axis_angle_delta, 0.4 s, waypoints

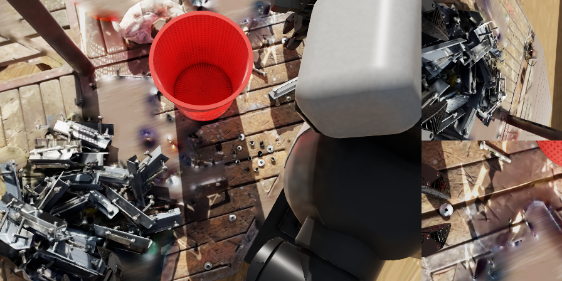R 231 -374 14, 22 12 -97, 48 -88 0, 40. L 368 448 199, 76 -29 -58, -35 -94 2, 92. Camera 160 203 1162, 9 -16 -98, -86 -51 0

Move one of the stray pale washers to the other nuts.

right position: -0.1 0.2 -0.6; rotation: 0.84 -0.04 -0.54 0.3; gripper: 3.9
